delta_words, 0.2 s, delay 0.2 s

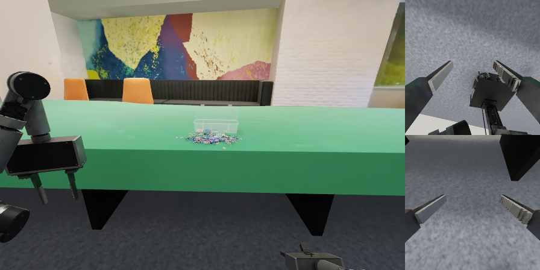R 384 712 533, -2 67 74, 100 1 1, 92. L -405 329 413, 0 100 0, 97 0 25, 69. Base. Head 0 19. Camera 346, 0 33 95, 100 0 0

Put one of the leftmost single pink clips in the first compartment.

R right 2 up 3 away 1 tipaway 0 L right 4 up 17 tipaway 0 close 49
